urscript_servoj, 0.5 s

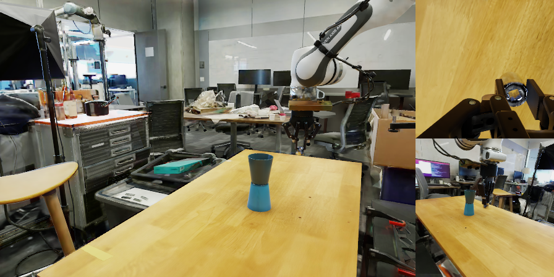R joints -18 1 -4 -137 1 138 47, 453 -189 160, -1 1 -100, 94 34 0, 27. Camera 246 815 406, 51 -84 -21, -86 -51 -2
servoj([-0.3227, 0.0144, -0.0721, -2.3902, 0.0096, 2.4019, 0.8149])
rq_move(177)

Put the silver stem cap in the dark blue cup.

servoj([-0.2578, -0.0527, -0.0014, -2.3711, -0.0064, 2.3209, 0.9723])
rq_move(254)
